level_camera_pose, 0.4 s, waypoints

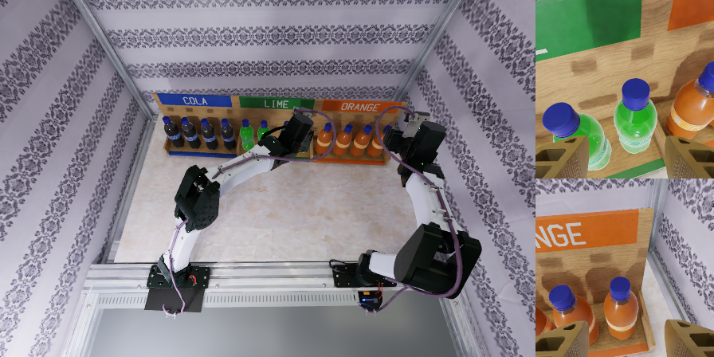R 427 609 513, 19 41 89, 98 -1 -21, 47. L 107 651 565, 30 49 82, 93 4 -36, 47. Camera 848, -1 87 49, 100 1 0
R607652378519541589598499479047 L527663391530549582593504464047

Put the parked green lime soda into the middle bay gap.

L527654385532543584594501465048
